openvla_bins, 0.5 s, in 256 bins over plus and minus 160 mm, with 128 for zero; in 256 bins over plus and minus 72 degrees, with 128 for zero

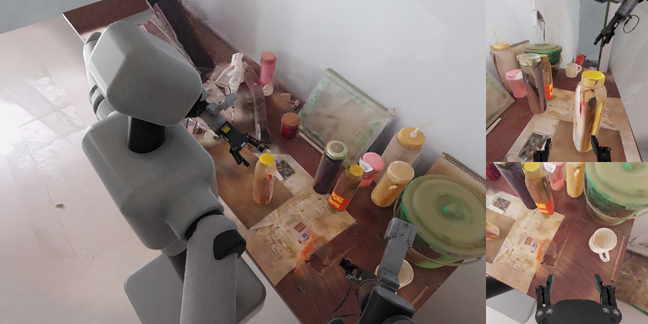R 274 248 704, 25 9 96, 86 44 -26, 70. L 33 -21 1008, 73 69 -4, -62 63 -48, 70. Camera 937, 0 -59 -81

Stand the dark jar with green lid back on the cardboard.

128 128 128 128 128 128 255 227 122 134 128 128 128 255
